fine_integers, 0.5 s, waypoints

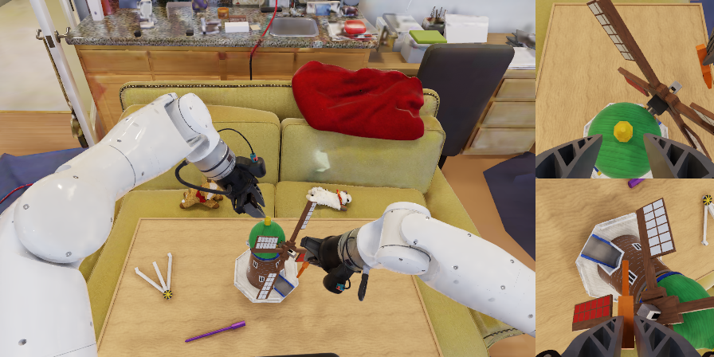R 437 -120 290, 43 38 -82, 16 86 48, 10. L 541 -4 349, -2 -53 -85, -100 3 0, 29. Camera -36 18 979, 73 -5 -68, -5 -100 2
43676,-11998,28971,3688,26516,6418,1025,54100,-382,34940,18676,-19342,5393,2936

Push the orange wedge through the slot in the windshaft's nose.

45190,-10219,31756,-1157,25735,5147,0,54093,-407,34952,18695,-19339,5404,2950
